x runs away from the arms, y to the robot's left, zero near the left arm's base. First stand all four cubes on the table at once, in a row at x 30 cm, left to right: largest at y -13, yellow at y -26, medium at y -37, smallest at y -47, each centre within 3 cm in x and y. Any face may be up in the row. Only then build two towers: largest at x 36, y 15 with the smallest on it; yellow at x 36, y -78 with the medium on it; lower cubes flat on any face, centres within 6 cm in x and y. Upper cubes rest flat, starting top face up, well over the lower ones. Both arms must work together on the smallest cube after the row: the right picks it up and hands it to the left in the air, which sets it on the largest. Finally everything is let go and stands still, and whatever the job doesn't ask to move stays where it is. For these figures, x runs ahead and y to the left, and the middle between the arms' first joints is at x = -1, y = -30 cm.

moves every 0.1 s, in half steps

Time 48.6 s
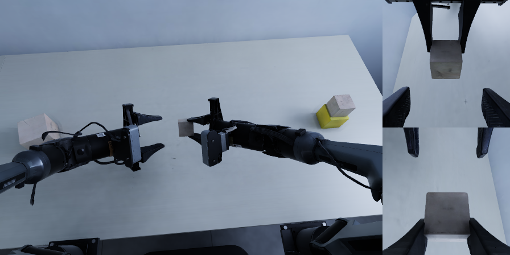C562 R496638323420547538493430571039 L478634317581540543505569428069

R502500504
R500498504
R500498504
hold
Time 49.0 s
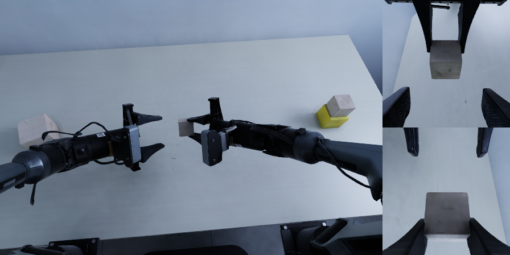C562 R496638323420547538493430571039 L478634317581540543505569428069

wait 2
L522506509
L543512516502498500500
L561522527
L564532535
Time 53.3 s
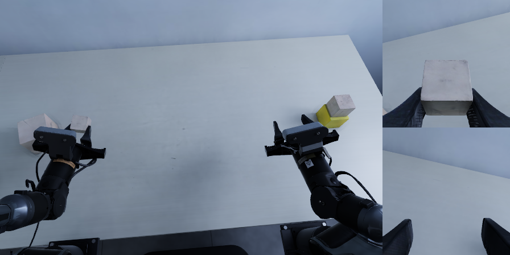C562 R563633326495530595597480511067 L420640323493535593598519500039

R596500503491556528500 L390500498490438469490
R590498505491554526500 L398498501491442472490
R580496504493548524500 L406498499493446474490
R562496501493538518500 L424496498495458480490
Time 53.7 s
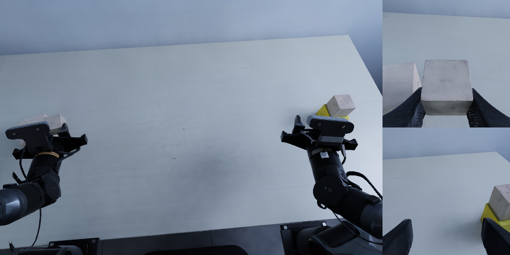C562 R577633326520536591598495481067 L404641323470544585595505531039

R548498500495528514500 L440496499497468484490
R528498501498514506500 L466494500498482492490
R512496501 L484492501500492496490
L492492500
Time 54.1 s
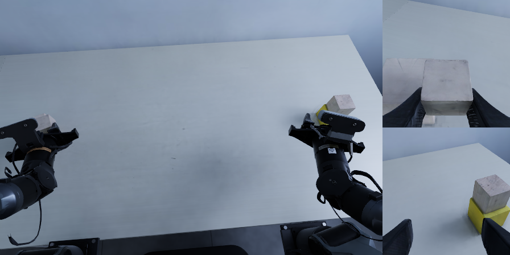C562 R582633326527539588596500471067 L399642323464548580591500541039

L494492500
R498496502 L496490502
R500496502 L496490502
R500496500 L498492502
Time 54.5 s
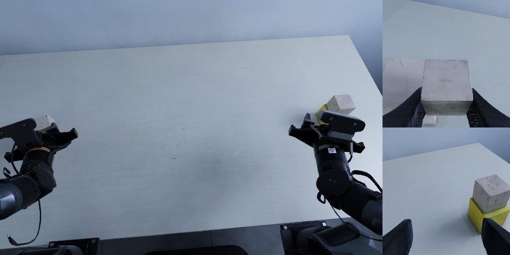C562 R582633326527539588596500471067 L399641323463547580591500542039

L498494502
hold
hold
hold
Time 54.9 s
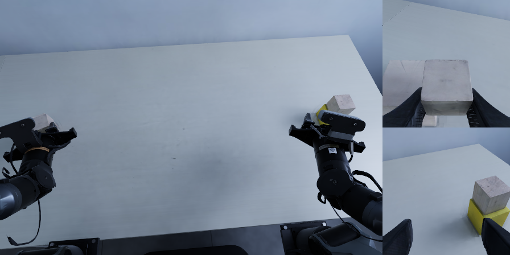C562 R582633327527539588596499471067 L398641323463547580591500542039

hold
L474500509496500500490
L445500515492500498490
L421510524486502493490
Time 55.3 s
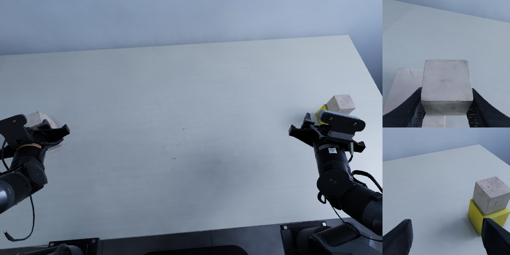C562 R582632327527539588596499472067 L392639325462547579590500543039

L410524527480502491490
L435542519482502493490
L464552508488502495490
L488544499494502496490
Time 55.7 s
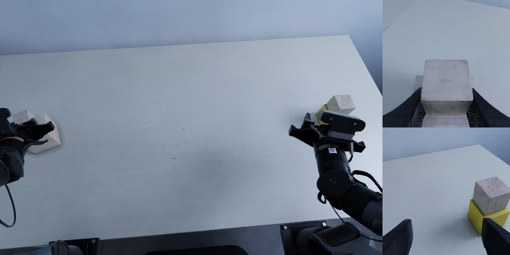C562 R582632327527539588596499472067 L382644328464555576591501542039

L498528500
L502518500
L502518498
L502518496
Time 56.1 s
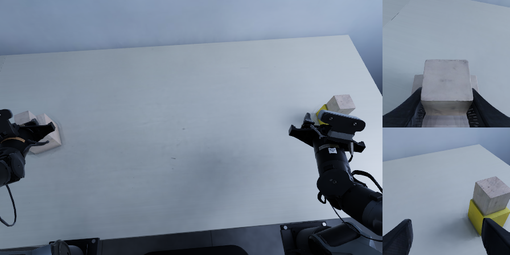C562 R582632327527539588596499472067 L381646329465554576591501541039

L504518494
L504516494498500498524
L504516494498500498524
L504516494496498498515
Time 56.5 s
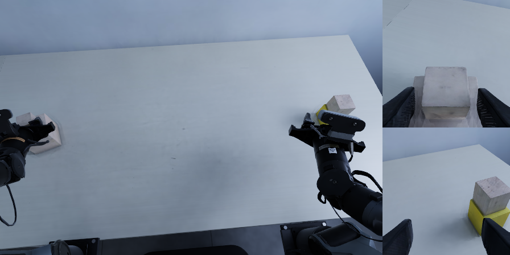C562 R582632327527539588596499472067 L381646329465554577591500541061

L504518492
L504516492
L502510494
L502504498
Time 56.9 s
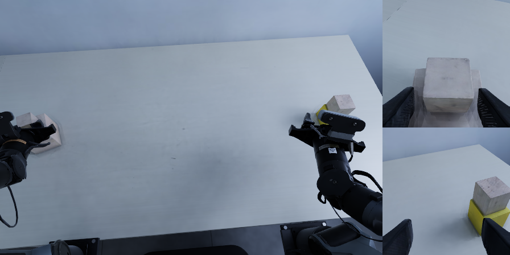C562 R582632327527539588596499472067 L381648328465555575591500542061

hold
hold
hold
hold
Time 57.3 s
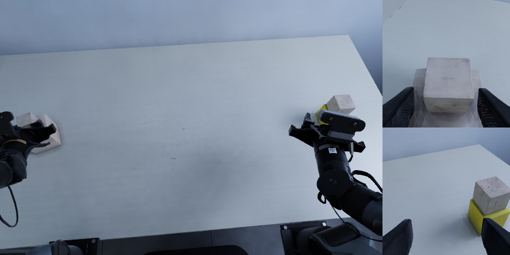C562 R582632327527539588596499472067 L381648328464555575590500543061

L509486486500502500509
L513470473500502500509
L520450455
L525436443
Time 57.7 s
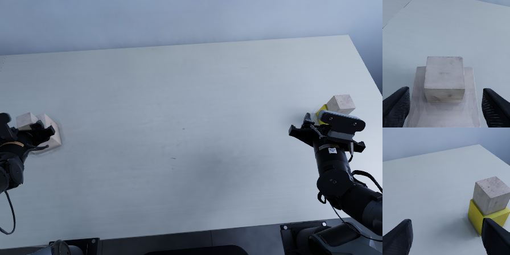C562 R582632327527539588596499472067 L384642324465555576591500541070

L523442445
L516454453
L508476470
L501490482
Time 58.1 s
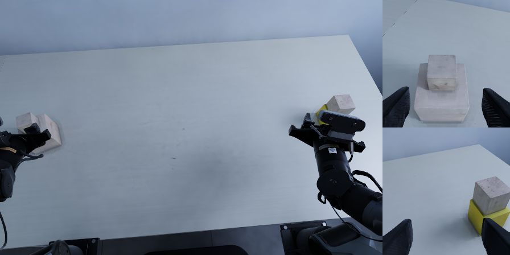C562 R582632327527539588596499472067 L387635318466555576591500541070

L497496490
L494496494
L494496496
L494496496
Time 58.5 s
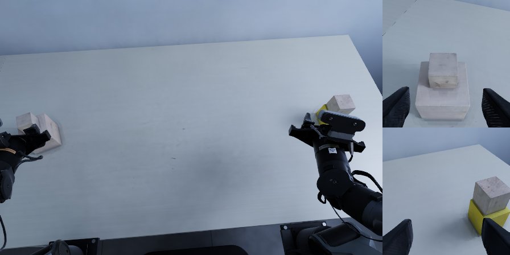C562 R582632327527539588596499472067 L387635317466555576591500541070

L496496496
L498498498
hold
hold
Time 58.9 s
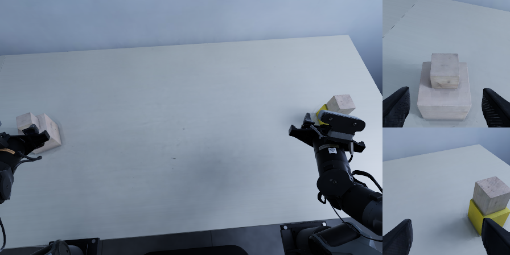C562 R582632327527539588596499472067 L387635317465555576591500541070

hold
hold
hold
hold
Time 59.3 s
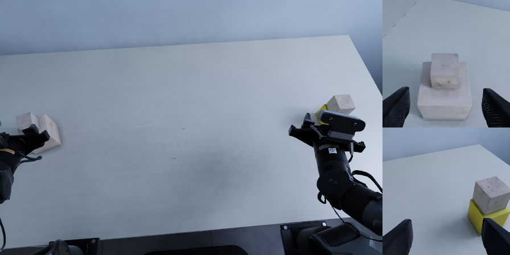C562 R582632327527539588596499472067 L387635317465555576591500541070

hold
hold
hold
hold
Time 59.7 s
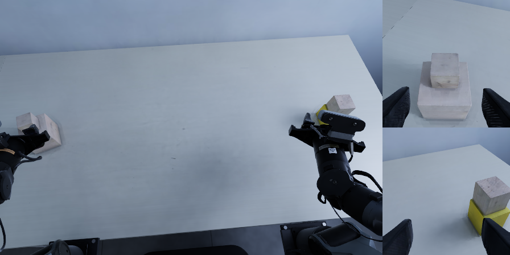C562 R582632327527539588596499472067 L387635317465555576591500541070

hold
hold
hold
hold
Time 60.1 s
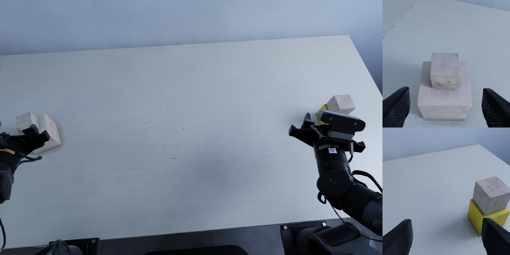C562 R582632327527539588596499472067 L387635317465555576591500541070

done
